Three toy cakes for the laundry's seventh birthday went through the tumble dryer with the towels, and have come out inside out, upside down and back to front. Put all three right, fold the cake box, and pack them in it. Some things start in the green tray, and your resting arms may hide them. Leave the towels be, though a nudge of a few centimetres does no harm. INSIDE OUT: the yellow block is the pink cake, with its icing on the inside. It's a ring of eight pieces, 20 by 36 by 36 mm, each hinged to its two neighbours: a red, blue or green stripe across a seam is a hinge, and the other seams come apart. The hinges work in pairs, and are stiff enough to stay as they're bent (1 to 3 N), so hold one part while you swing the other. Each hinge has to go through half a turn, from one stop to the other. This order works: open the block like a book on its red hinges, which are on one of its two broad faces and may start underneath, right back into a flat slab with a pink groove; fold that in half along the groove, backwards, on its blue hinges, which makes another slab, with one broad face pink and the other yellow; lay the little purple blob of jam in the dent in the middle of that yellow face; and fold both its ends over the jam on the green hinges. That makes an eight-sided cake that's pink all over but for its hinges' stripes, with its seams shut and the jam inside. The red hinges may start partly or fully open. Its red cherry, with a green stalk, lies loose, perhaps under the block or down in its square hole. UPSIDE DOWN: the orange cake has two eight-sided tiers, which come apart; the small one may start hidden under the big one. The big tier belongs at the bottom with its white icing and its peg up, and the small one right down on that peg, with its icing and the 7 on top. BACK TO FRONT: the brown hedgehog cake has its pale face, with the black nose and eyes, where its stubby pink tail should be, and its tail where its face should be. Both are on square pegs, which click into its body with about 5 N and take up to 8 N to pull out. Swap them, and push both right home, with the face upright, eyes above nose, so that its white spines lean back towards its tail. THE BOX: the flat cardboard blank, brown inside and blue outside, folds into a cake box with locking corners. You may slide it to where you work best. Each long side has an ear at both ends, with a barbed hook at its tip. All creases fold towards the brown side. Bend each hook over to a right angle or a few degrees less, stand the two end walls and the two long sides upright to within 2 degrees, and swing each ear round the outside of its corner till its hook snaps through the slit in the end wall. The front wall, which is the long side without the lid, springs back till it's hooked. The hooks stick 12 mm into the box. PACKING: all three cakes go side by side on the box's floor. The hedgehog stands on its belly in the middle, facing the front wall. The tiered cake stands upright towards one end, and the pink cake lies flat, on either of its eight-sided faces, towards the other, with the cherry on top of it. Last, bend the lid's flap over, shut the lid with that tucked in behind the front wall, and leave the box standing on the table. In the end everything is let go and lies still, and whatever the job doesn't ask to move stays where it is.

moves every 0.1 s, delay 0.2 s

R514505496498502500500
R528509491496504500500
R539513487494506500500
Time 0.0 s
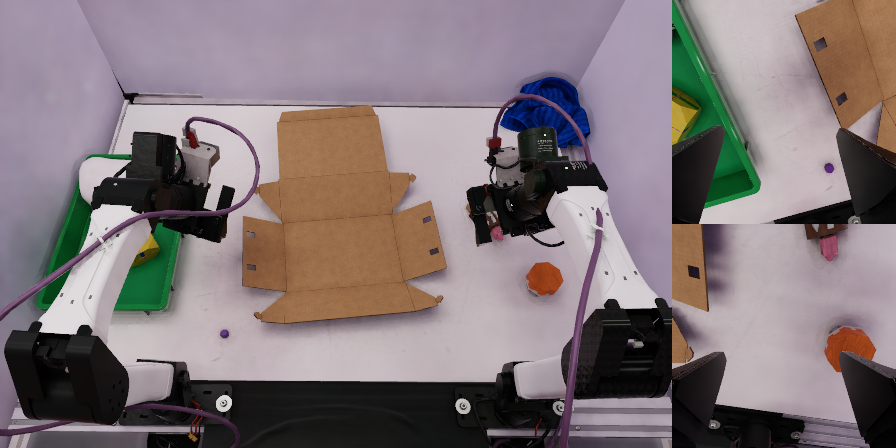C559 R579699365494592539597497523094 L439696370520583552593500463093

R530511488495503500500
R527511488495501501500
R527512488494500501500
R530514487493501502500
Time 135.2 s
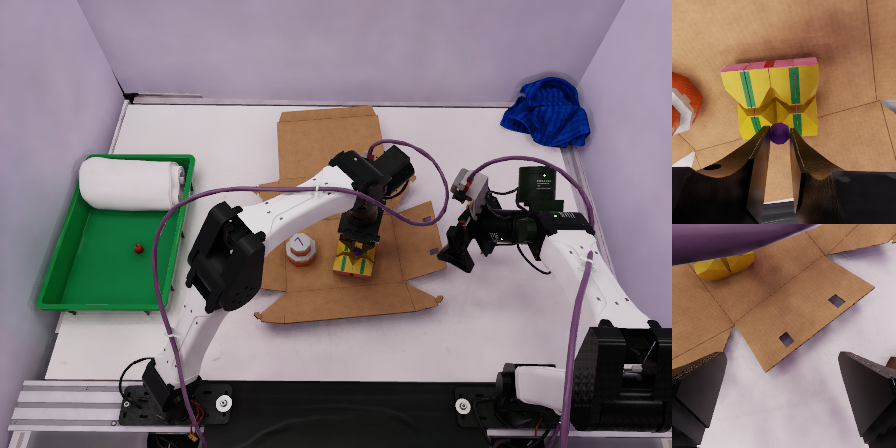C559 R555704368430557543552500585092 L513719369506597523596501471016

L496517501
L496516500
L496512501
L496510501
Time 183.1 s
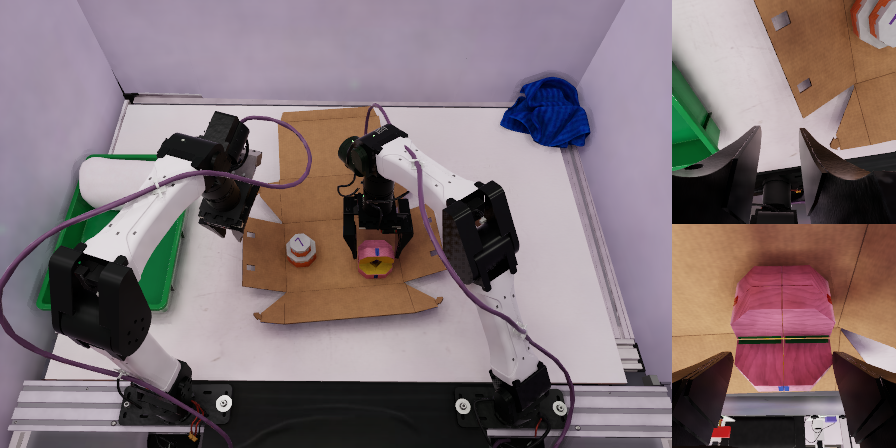C559 R521722368500599484600500502071 L452702368506597523596501471031

R500505499499500499460
R501505499499500499460
R501505499
R501505499
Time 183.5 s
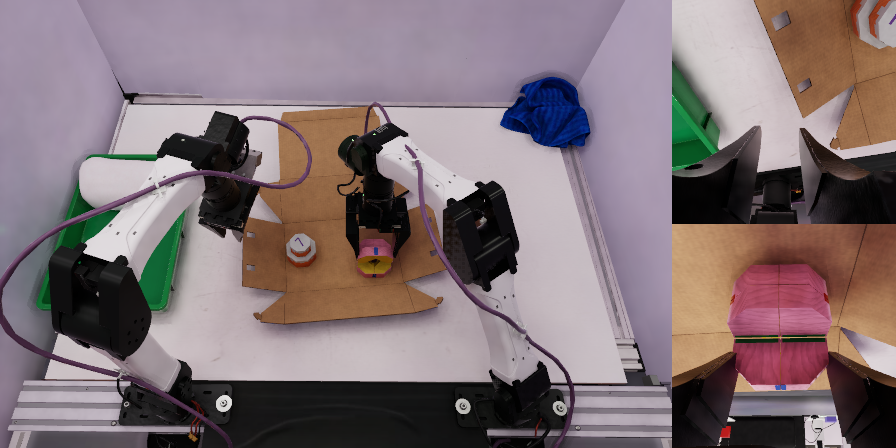C559 R521722368500599485600500502071 L452702368506597523596501471031

R500505499
R500505499
R501505499
R501505499
R500505499
R500505499
R501505499
R501505499
R501505499
R501505499
R500505499
R500506498507500499490
R500507498515500500490
R501506498522501500490
R499506501526501500490
R494506508530501501490
R492506513532502501490
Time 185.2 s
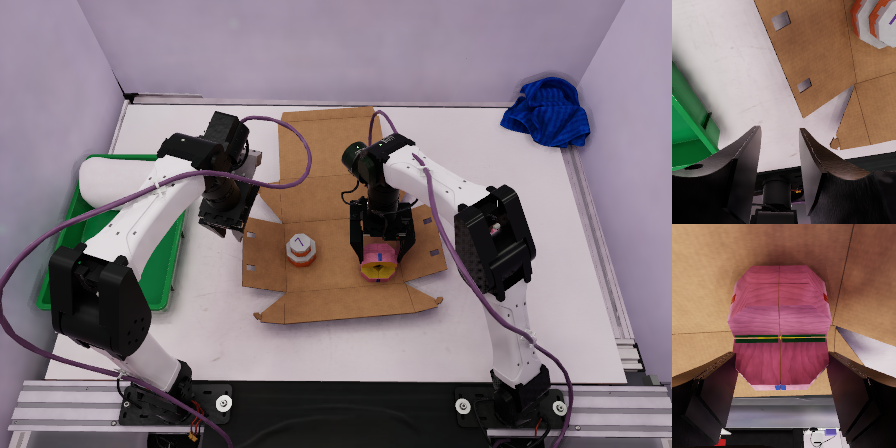C559 R523723365500600493600500503072 L452702368506597523596501471031

R493506514532503501490
R493506514532503501490
R493506514532503502490
R493506514532503502490
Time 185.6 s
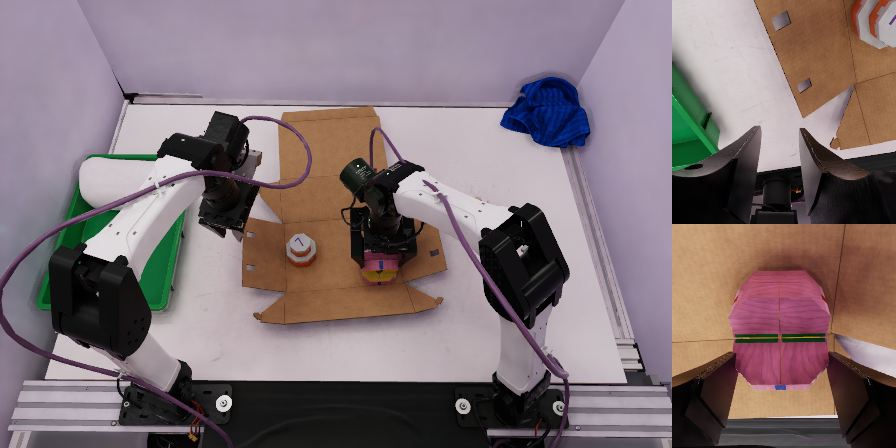C559 R523723363500598519600499504072 L452702368506597523596501471031

R493506514532503502490
R493506514532504502490
R494506514532504502490
R494505514533504502490
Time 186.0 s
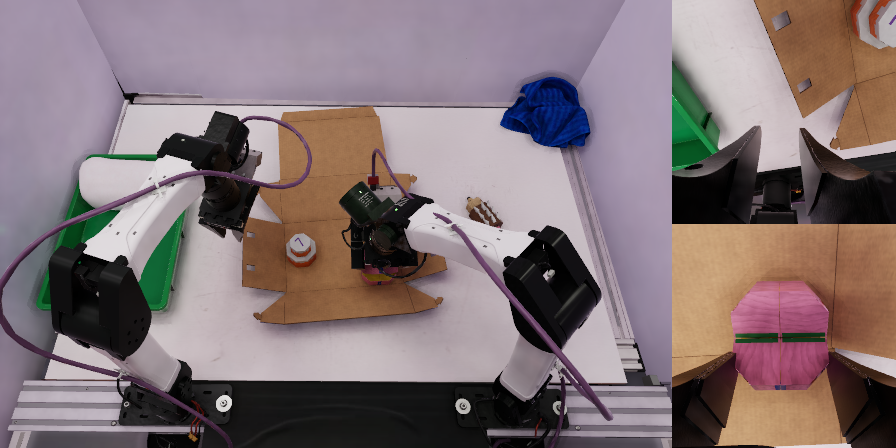C559 R523723363499590544600499505072 L452702368506597523596501471031

R494505514533504503490
R494505514533504503490
R494505513532504503490
R495505512531504503490
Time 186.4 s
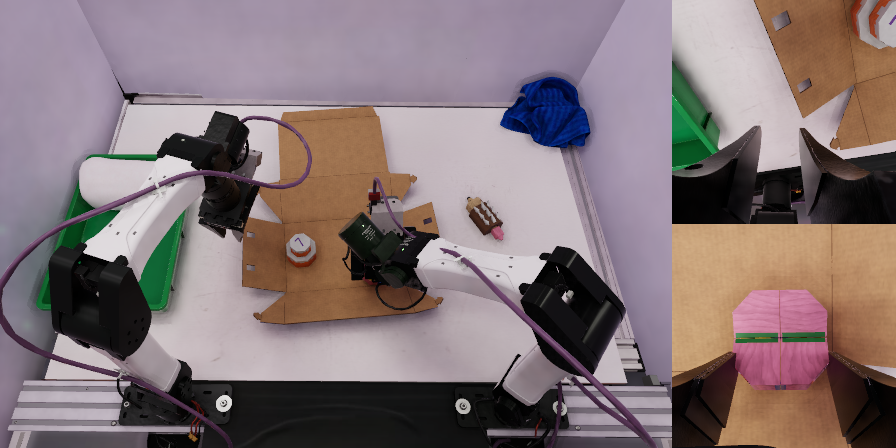C559 R523724363498574567600497505072 L452702368506597523596501471031

R497505511531504502490
R499505509530503502490
R499505508530503502490
R500504507530503502490
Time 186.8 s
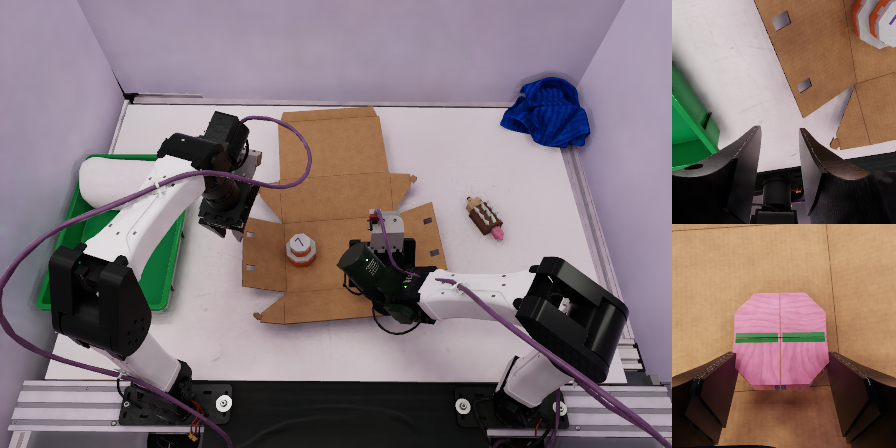C559 R522724365498552585600498504072 L452702368506597523596501471031

R500504505530503502490
R501504503529502501490
R502503501521501501490
R503502500512500501490
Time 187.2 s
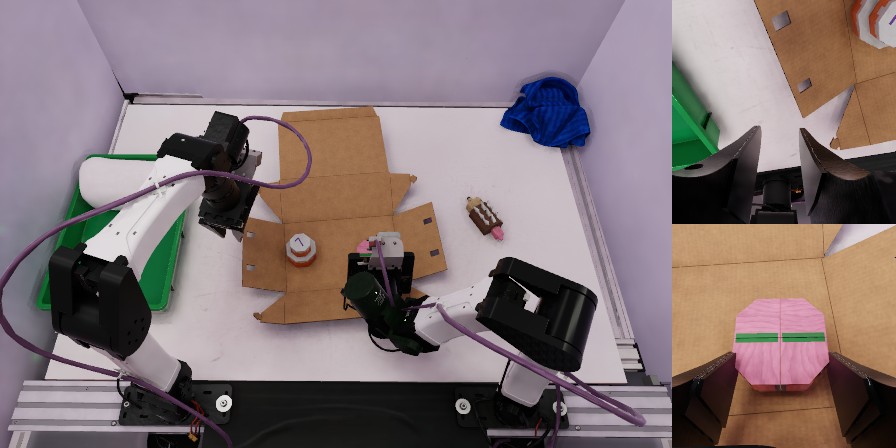C559 R521725366500521598600498501072 L452702368506597523596501471031

R504503498505499500490
R503505498
R503505498
R503505498
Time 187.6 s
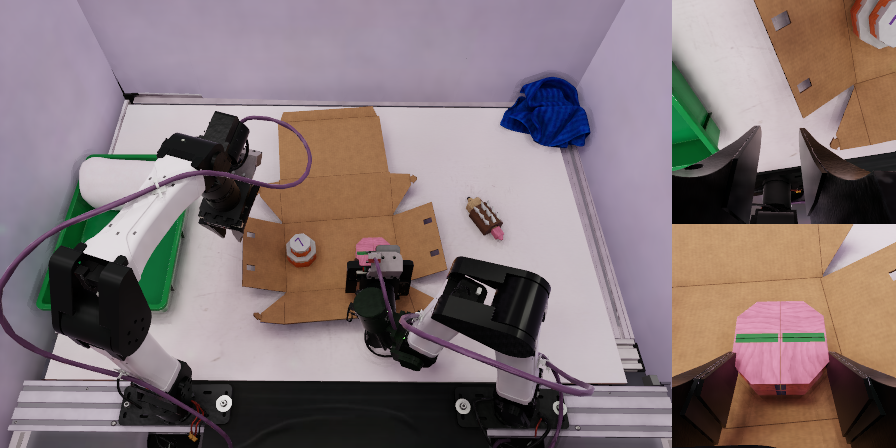C559 R521725367499512599600498501072 L452702368506597523596501471031

R503505498
R503505498
R504505498
R503505498
R503505498
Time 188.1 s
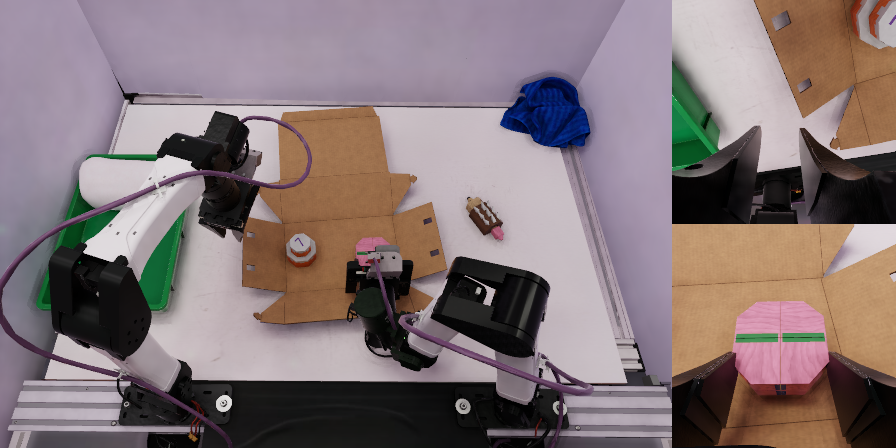C559 R521725367498512599600498502072 L452702368506597523596501471031

R503505499
R504505499
R505499501
R506493502498500500490
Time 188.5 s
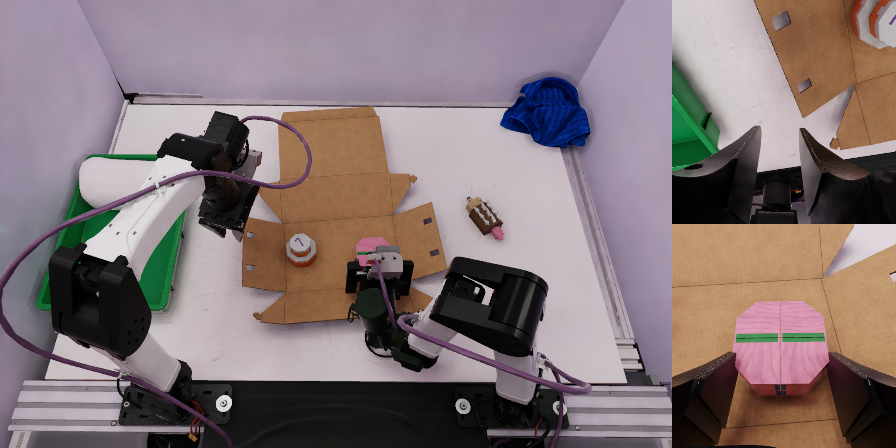C559 R521725367498511599600498502072 L452702368506597523596501471031

R508493506496498499490
R510493508494498500490
R509495510494498501490
R506500507494498501490
R502505504496498502490
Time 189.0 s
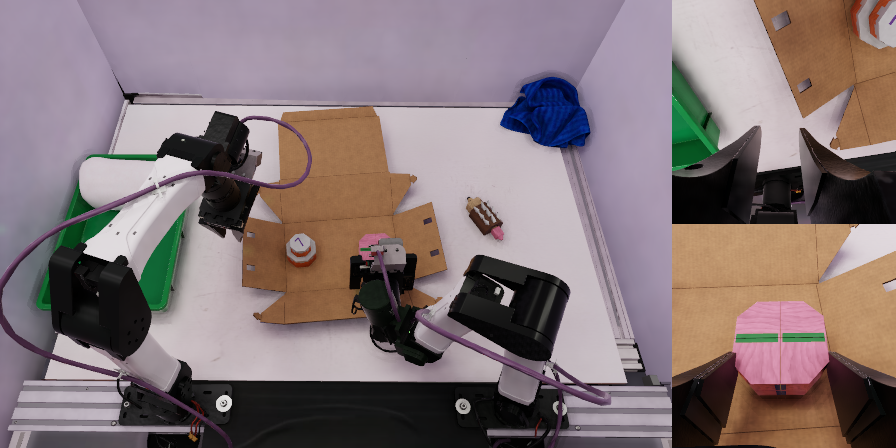C559 R524722369497516599600496503072 L452702368506597523596501471031

R500506502498498503490
R498505502500499505490
R499505502500500505490
R500504502501501505490
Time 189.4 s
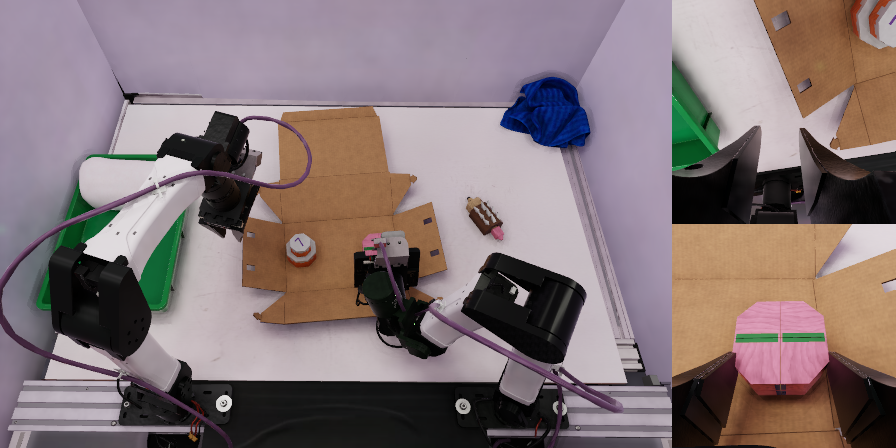C559 R524724370495521598600494506072 L452702368506597523596501471031

R500503502501501504490
R500503501501501504490
R501502501500501503490
R501502501500501503490
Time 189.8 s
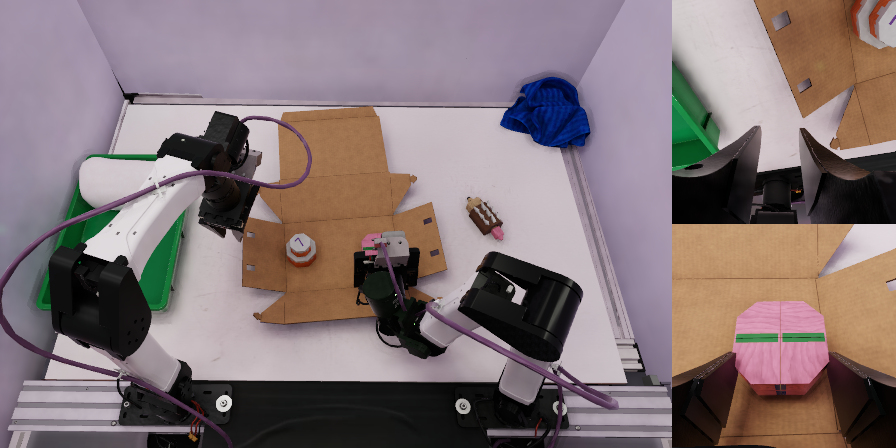C559 R524725370495521598600495506072 L452702368506597523596501471031

R501502501500501503490
R501502501
R501502501
R501502501
R501502501
R501502501
R501502500
R501502500
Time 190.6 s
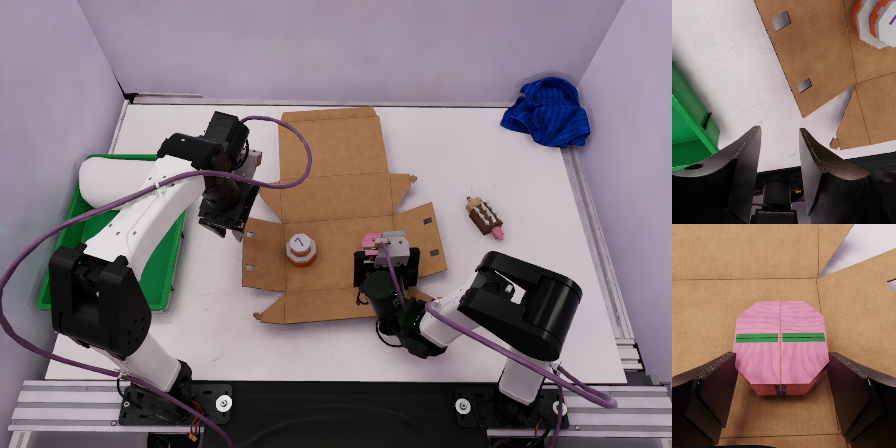C559 R524725370495521598600497506072 L452702368506597523596501471031

R501502500
hold
hold
R501502499500500500522
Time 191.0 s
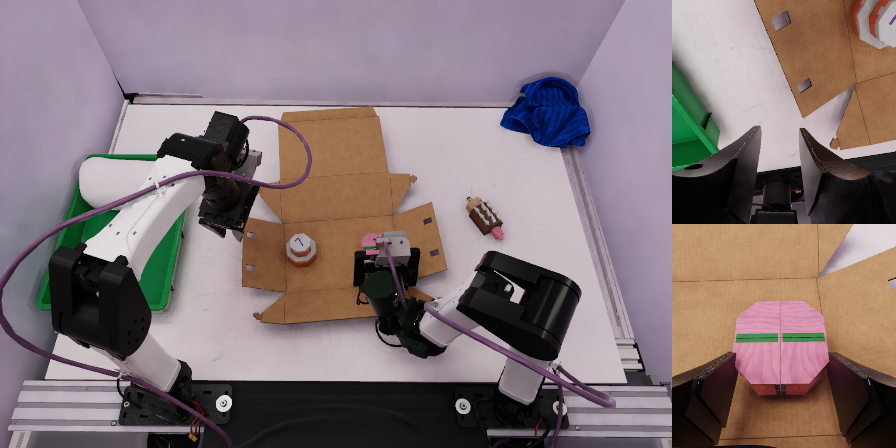C559 R524725370495520598600498506072 L452702368506597523596501471031

R501501499500500500522
R501501500500500500521
hold
hold
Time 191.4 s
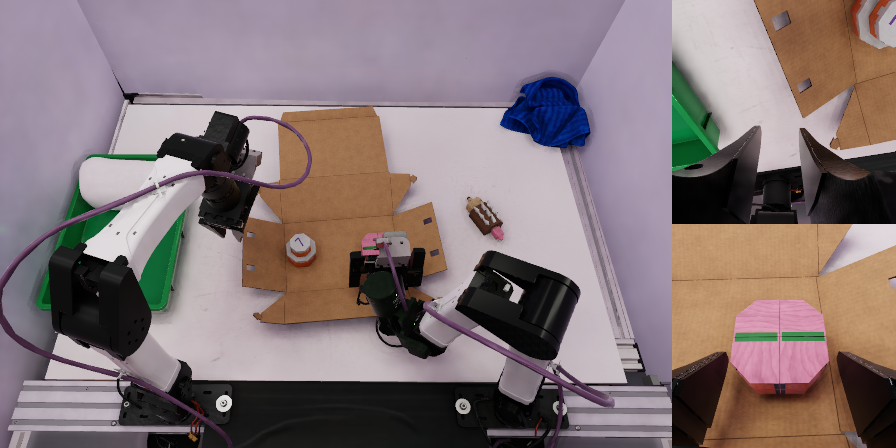C559 R524725370495521598600498506091 L452702368506597523596501471031

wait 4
R500482500
R500464500
R506451502498499500500
R510442506496497499500
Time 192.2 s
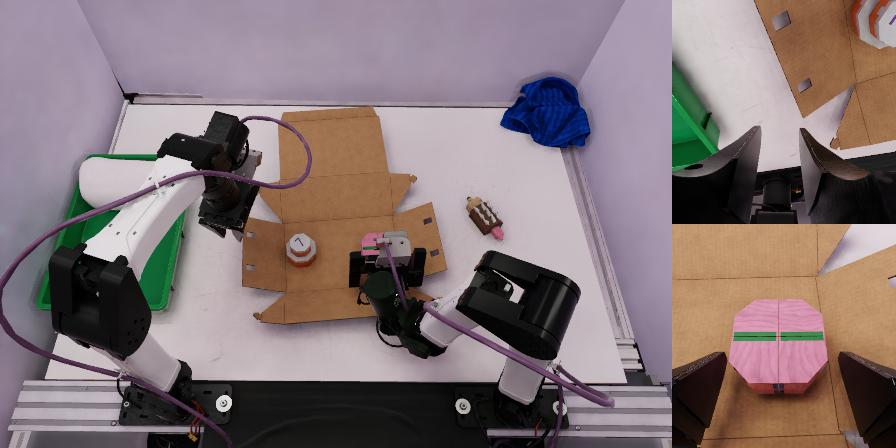C559 R525725370495521598600497506092 L452702368506597523596501471031

R522462513489494495500
R532488515482491490500
R529509510481489487500
R528518507478486486500
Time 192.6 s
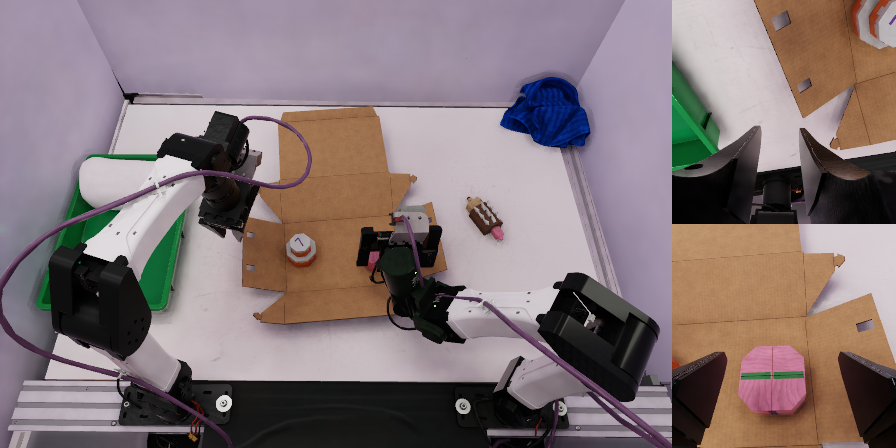C559 R529707374494521598600503506092 L452702368506597523596501471031

R524515507478483488500
R518506507482484492500
R522500511483484494500
R521500510483482494500
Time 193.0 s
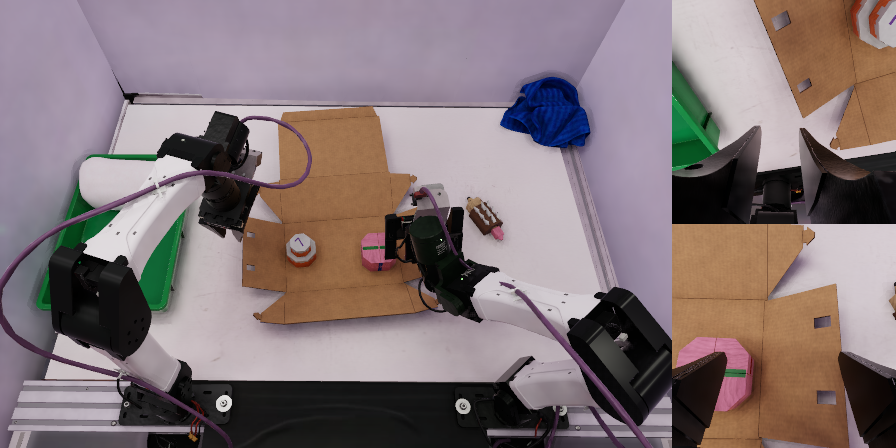C559 R543712378492541591599495511092 L452702368506597523596501471031

R517499509484483494500
R522499511484483494500
R522504509481482493500
R519505507483483494500
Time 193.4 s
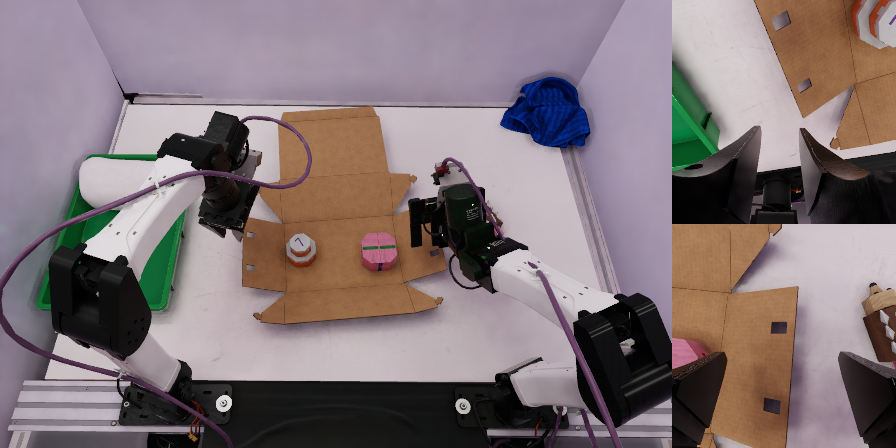C559 R553713383487555583598494519092 L452702368506597523596501471031

R524504509483484494500
R525503508482482494500
R520501507484483495500
R525500508483484495500
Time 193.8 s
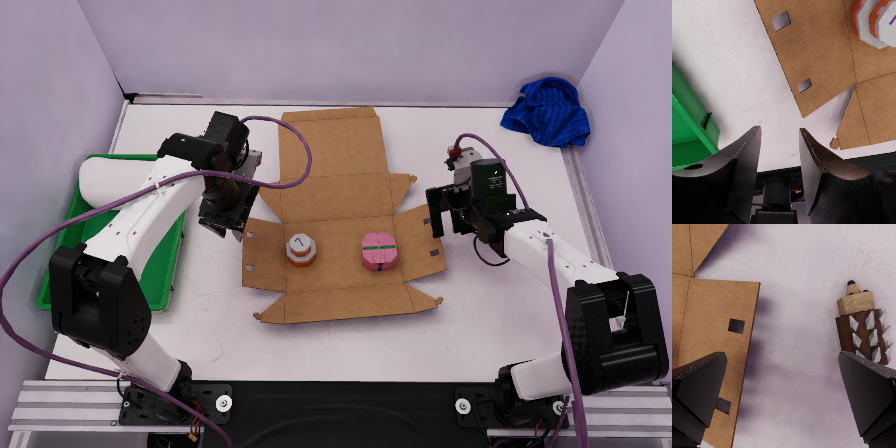C559 R563715388483569570595493530092 L452702368506597523596501471031

R523501504483484495500
R522501504484484496500
R514500500488488497500
R511500496489489498500
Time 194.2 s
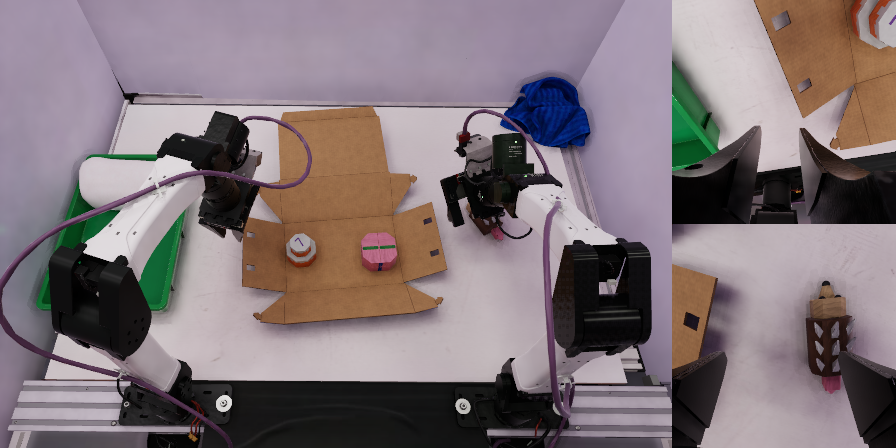C559 R573716393480580557591494540092 L452702368506597523596501471031

R507498496490489498500
R508495500491490499500
R509496501492492499500
R508496498493493499500
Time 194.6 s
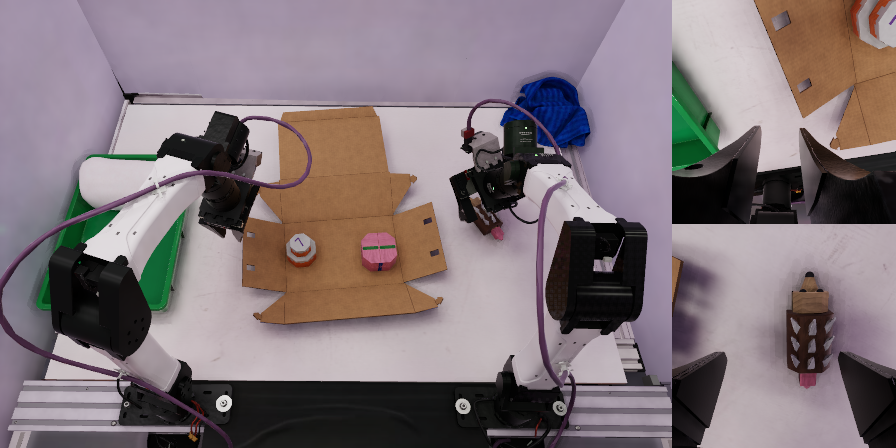C559 R578718395479586546588496548092 L452702368506597523596501471031

R505495498494493500500
R504495498494493500500
R504494500495494500500
R504494500495494500500
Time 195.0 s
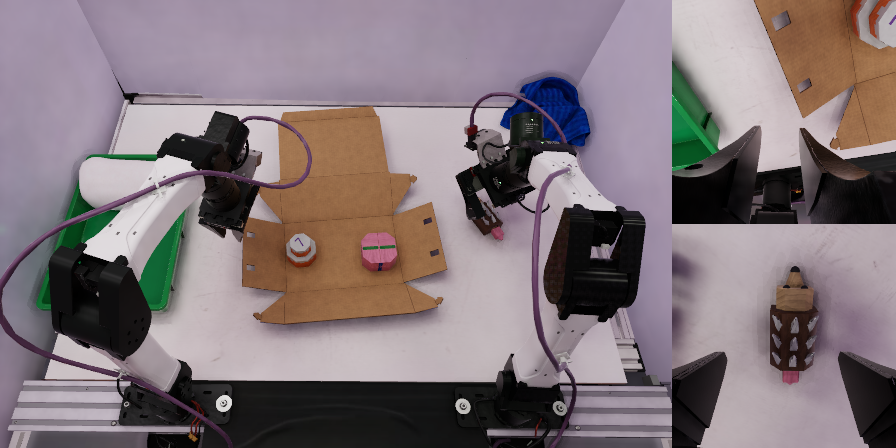C559 R582719396479589541586497551092 L452702368506597523596501471031

R501494498496495501500
R499494497497496501500
R497493496498496502500
R496493496498497502500
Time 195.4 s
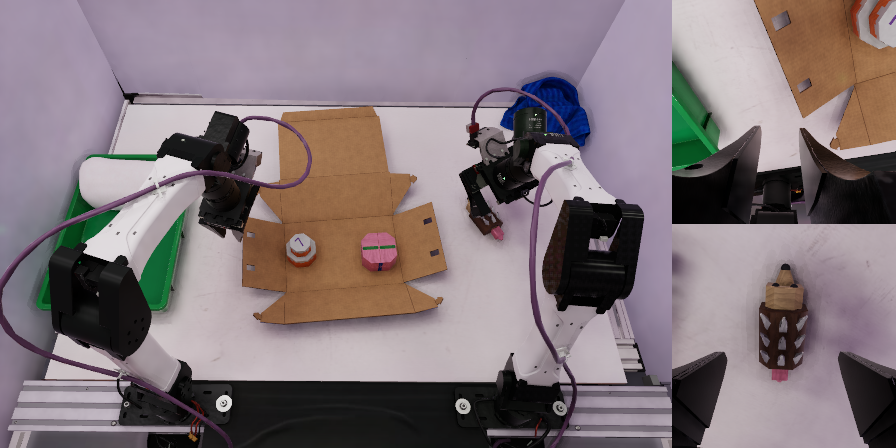C559 R584719397479590538585498552092 L452702368506597523596501471031

R496493497499497502500
R496493498499497502500
R496493499499497502500
R496492499499497502500
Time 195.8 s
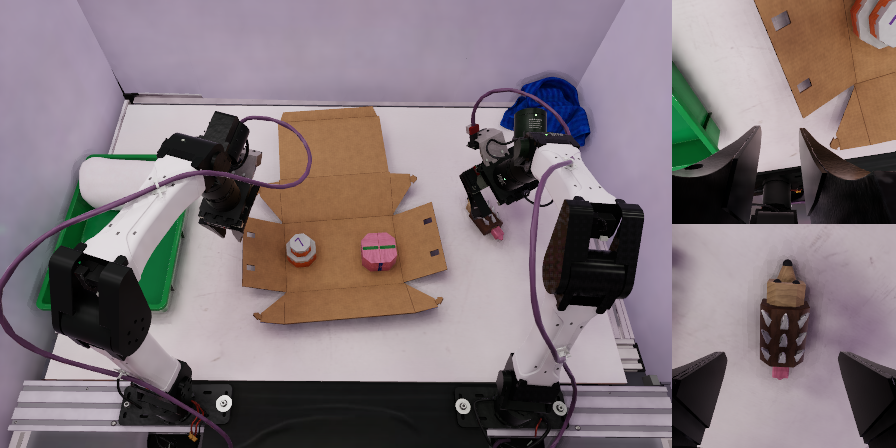C559 R584719396479591537585498553092 L452702368506597523596501471031

R496492499499497502500
R496492499499497502500
R496493498499497502500
R496493498499497502500
R496493498499498502500
R498505500499503502492
R500515501499507502492
R501518501499508502494
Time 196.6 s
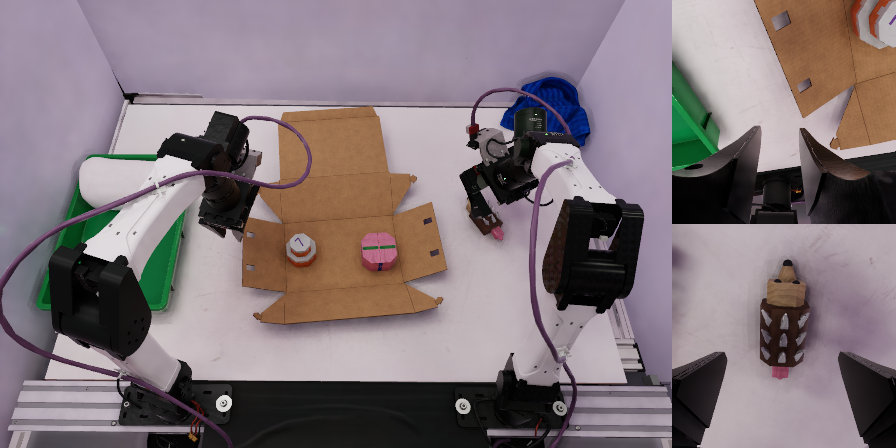C559 R584719396479591536585498553092 L452702368506597523596501471031

R501523499499506501500
R501520500499504500500
R501517501
R501512502
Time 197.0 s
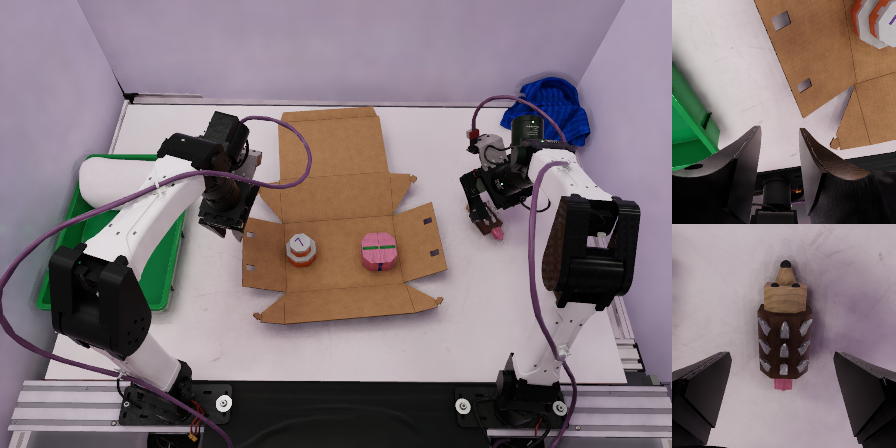C559 R584726396479591537587500548085 L452702368506597523596501471031

R500510501
R500509500
R500509499
R500510498
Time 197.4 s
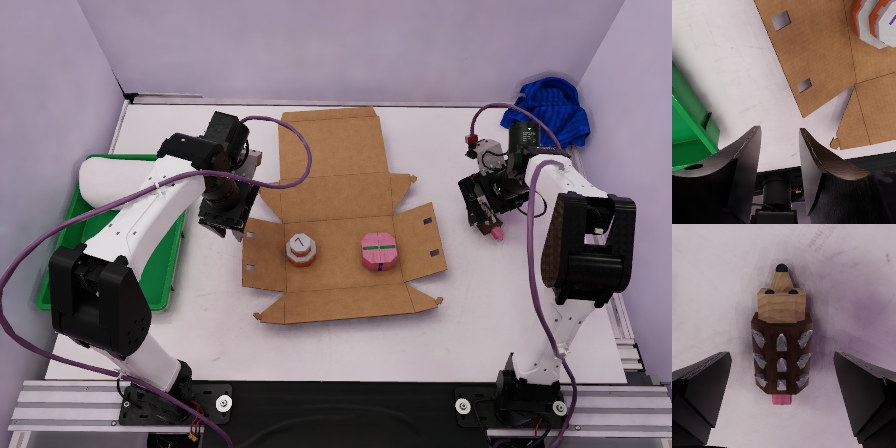C559 R584729397480590538588499548085 L452702368506597523596501471031

R500511498
R500510498
R500507498
R500504498
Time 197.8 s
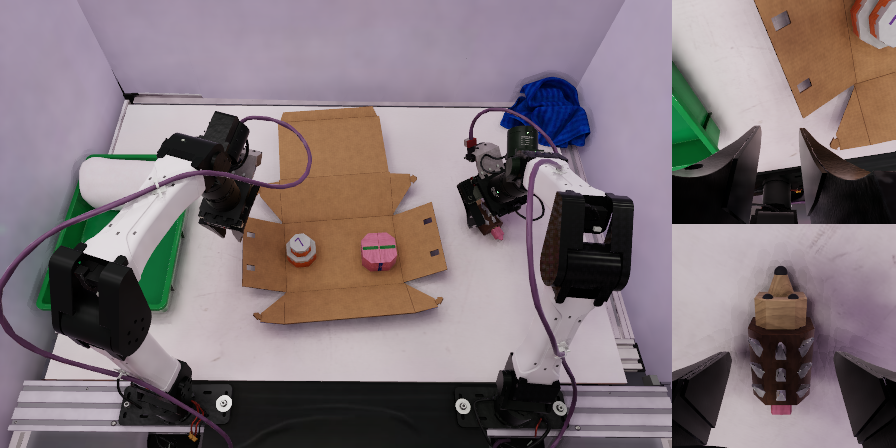C559 R584732397480590538588499548085 L452702368506597523596501471031

R500501498
R500501498
R500501497
R500501497
